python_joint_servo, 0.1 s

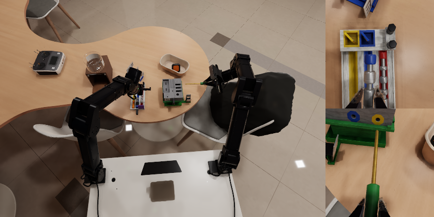R joints -16 140 120 -84 -56 -115, 456 -289 77, 8 83 -55, 100 -4 8, 14. L joints -29 113 84 -33 -9 -18, 435 106 74, 46 -7 -88, -12 -99 2, 11. Camera -139 -7 927, 47 -2 -88, -7 -100 -1
right.servo_j([-0.284, 2.448, 2.103, -1.459, -0.979, -2.001])
right.gripper.move(0.014)
left.servo_j([-0.503, 1.965, 1.461, -0.575, -0.157, -0.317])
left.gripper.move(0.011)

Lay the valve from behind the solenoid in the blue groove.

right.servo_j([-0.285, 2.449, 2.106, -1.465, -0.983, -2.000])
right.gripper.move(0.000)
left.servo_j([-0.504, 1.979, 1.442, -0.547, -0.190, -0.342])
left.gripper.move(0.007)
